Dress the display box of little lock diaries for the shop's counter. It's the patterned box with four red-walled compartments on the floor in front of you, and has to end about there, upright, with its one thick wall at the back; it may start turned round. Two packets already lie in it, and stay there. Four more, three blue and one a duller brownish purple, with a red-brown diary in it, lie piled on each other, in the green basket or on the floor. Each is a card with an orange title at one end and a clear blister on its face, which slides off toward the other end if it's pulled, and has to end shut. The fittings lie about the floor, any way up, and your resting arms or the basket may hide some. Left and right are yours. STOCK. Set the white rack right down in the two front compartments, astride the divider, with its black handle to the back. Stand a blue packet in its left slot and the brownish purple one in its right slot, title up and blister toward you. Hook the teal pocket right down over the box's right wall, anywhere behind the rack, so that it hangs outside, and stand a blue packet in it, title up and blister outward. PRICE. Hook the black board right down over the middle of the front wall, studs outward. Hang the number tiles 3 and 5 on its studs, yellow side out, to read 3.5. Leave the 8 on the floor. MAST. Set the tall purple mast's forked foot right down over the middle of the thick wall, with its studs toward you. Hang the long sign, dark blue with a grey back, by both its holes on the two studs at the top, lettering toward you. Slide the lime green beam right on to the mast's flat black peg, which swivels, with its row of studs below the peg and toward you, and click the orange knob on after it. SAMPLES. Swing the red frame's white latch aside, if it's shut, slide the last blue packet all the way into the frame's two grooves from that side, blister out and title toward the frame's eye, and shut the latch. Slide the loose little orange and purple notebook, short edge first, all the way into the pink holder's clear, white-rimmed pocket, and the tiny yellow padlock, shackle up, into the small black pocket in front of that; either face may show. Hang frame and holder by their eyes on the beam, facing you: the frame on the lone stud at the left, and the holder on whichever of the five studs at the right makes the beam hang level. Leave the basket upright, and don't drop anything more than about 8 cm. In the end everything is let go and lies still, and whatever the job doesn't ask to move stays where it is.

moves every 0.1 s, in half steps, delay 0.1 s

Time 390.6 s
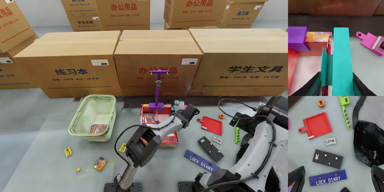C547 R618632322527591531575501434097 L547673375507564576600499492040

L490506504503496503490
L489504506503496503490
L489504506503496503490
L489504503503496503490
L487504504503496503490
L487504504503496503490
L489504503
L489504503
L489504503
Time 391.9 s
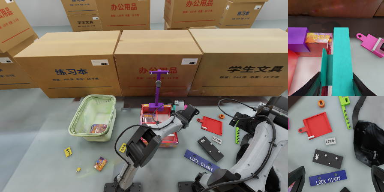C547 R618632322527591531575501434097 L546673375506563578600499493040

L494504497
L496502499
L496502499
L497502497
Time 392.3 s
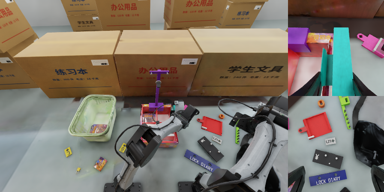C547 R618632322527591531575501434097 L546673375505563578600499494040

L499502496
L497502497
L497502497
L497502497
L500502497
L499502499
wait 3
L494502500
L492502503
L487502501
L482504501
L479504501
L476504504497502500490
L475504506
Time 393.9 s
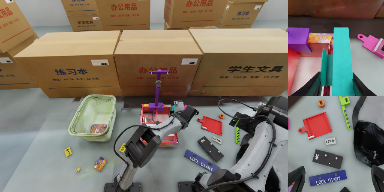C547 R618632322527591531575501434097 L545673375506562578600499494040

L475506506
L477508506
L479510504
L480516506
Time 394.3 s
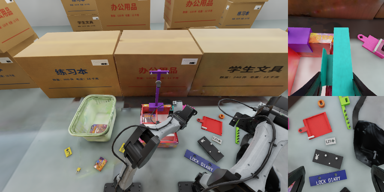C547 R618632322527591531575501434097 L544673375508562578600496493040

L480520506
L483526506
L500500500500500500490
hold
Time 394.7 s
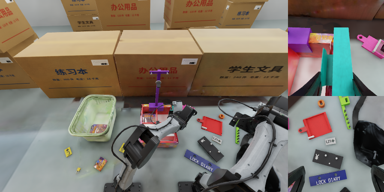C547 R618632322527591531575501434097 L544673375508561579600496493040

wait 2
L492498503497500506490
L486496506496498510490
L494486506496500507490
L506476508500500503490
L511484511
